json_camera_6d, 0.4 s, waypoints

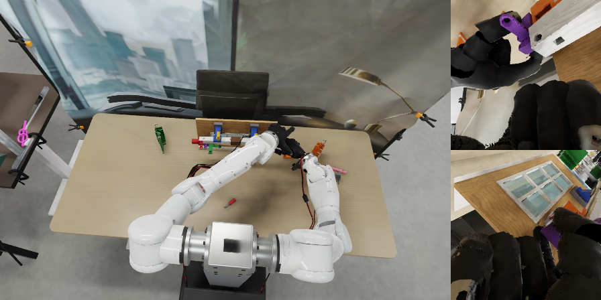R 229 -17 1276, -98 7 17, -4 83 -56, 18, tips -18 -138 201, -15 -160 195, -21 -125 110, -6 -125 109, 8 -117 98. L 259 -37 1215, 43 48 76, 23 -87 43, 93, tips -69 79 201, -51 215 202, -19 123 108, -9 124 93, 8 116 92. Camera 1262, 2 -50 -86
{"right": {"position": [0.229, -0.017, 1.276], "rotation": [0.181, 0.552, 0.814, -0.038, 0.831, -0.556], "gripper": 0.018, "thumb": [-0.018, -0.138, 0.201], "index": [-0.015, -0.160, 0.195], "middle": [-0.021, -0.125, 0.110], "ring": [-0.006, -0.125, 0.109], "little": [0.008, -0.117, 0.098]}, "left": {"position": [0.259, -0.037, 1.215], "rotation": [-0.874, 0.007, 0.485, 0.230, -0.875, 0.426], "gripper": 0.093, "thumb": [-0.069, 0.079, 0.201], "index": [-0.051, 0.215, 0.202], "middle": [-0.019, 0.123, 0.108], "ring": [-0.009, 0.124, 0.093], "little": [0.008, 0.116, 0.092]}}

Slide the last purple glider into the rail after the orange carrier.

{"right": {"position": [0.220, -0.017, 1.277], "rotation": [0.181, 0.554, 0.813, -0.035, 0.830, -0.557], "gripper": 0.000, "thumb": [-0.018, -0.138, 0.201], "index": [-0.015, -0.160, 0.195], "middle": [-0.021, -0.125, 0.110], "ring": [-0.006, -0.125, 0.109], "little": [0.008, -0.117, 0.098]}, "left": {"position": [0.259, -0.037, 1.215], "rotation": [-0.874, 0.006, 0.485, 0.231, -0.874, 0.427], "gripper": 0.094, "thumb": [-0.069, 0.079, 0.201], "index": [-0.051, 0.215, 0.202], "middle": [-0.019, 0.123, 0.108], "ring": [-0.009, 0.124, 0.093], "little": [0.008, 0.116, 0.092]}}
